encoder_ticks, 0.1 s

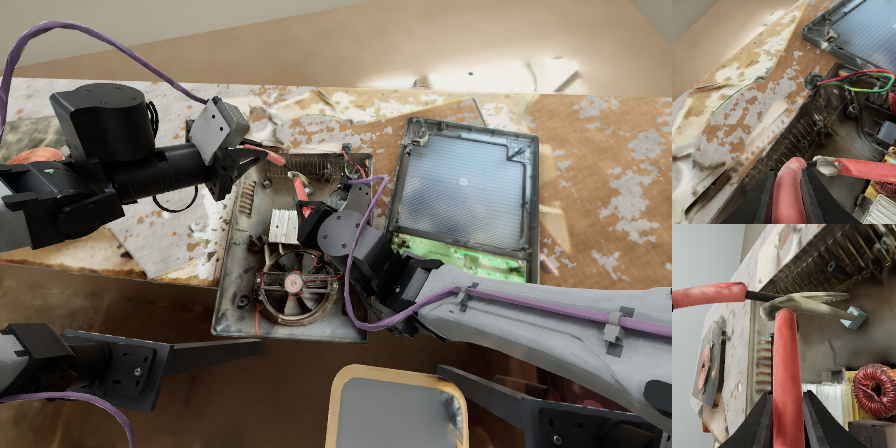R joints 64 123 63 37 15 71, 290 78 87, 64 68 -37, 8 -54 -84, 14. L joints -30 86 43 13 13 17, 351 157 155, 62 -61 -50, -75 -64 -15, 13. Camera 103 -27 513, 36 11 -93, 12 -99 -7
2771,3446,2766,2472,2222,2858,14,1708,3026,2533,2194,2192,2245,13

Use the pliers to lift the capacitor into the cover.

2769,3456,2760,2484,2212,2852,0,1708,3033,2509,2227,2190,2235,0
